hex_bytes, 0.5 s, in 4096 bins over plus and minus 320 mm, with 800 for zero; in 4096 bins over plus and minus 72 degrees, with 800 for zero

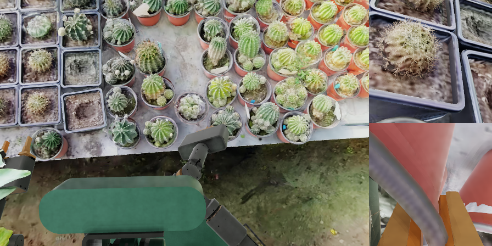R 87 983 179, 24 80 55, -88 42 -21, 4. L -483 860 111, -1 38 92, 95 -28 12, 72. Camera 1101, 0 98 19, 100 0 0

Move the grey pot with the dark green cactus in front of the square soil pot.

7DF7B071A7897A5748FFF800800800800800800000
